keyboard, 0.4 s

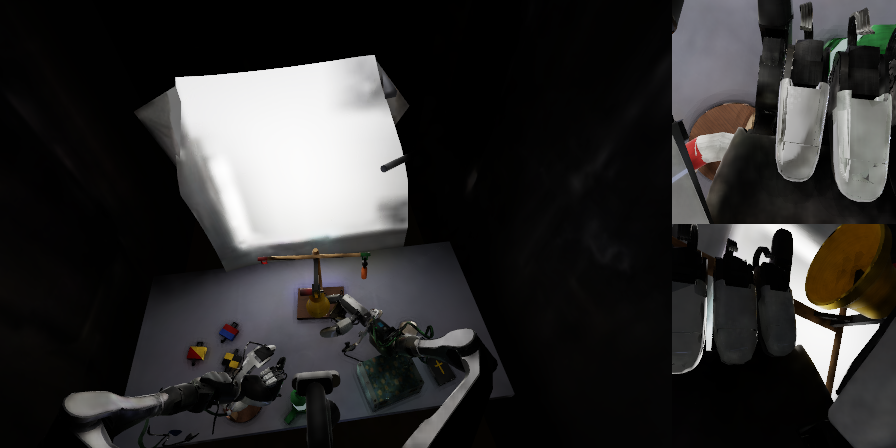R -76 1048 510, -89 -44 -15, 25 -18 -95, 87, tips 39 124 69, 40 9 78, 27 72 3, 40 72 -13, 54 69 -27. L -197 1019 384, 33 14 93, 49 82 -30, 36, tips 30 -94 68, 27 -32 70, 28 -67 7, 43 -64 -4, 59 -60 -15. Camera 1175, -2 76 65, 100 3 0

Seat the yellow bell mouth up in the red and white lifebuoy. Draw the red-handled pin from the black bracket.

R> d20 r29 w23 i6 q6 j7 z6 L> d9 r8 w32 i12 e2 j6 z7 thumb 0 -1 0
